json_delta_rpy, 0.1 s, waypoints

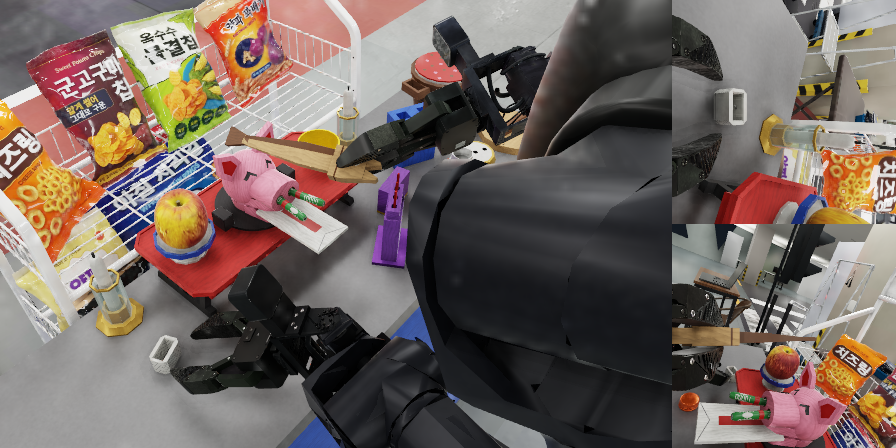R 341 -41 242, 55 78 -29, 19 -45 -87, 18. L 424 202 28, 82 33 -47, 37 -93 -1, 59. Camera -13 426 726, 44 -55 -71, -78 -62 0

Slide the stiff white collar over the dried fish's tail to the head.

{"right": {"position": {"x": 0.2, "y": -0.1, "z": -0.1}, "rotation": {"roll": 0.1, "pitch": 0.0, "yaw": -0.1}, "grip": 0.00}, "left": {"position": {"x": 21.3, "y": 9.6, "z": -9.9}, "rotation": {"roll": 0.3, "pitch": -0.1, "yaw": -0.2}, "grip": 0.64}}
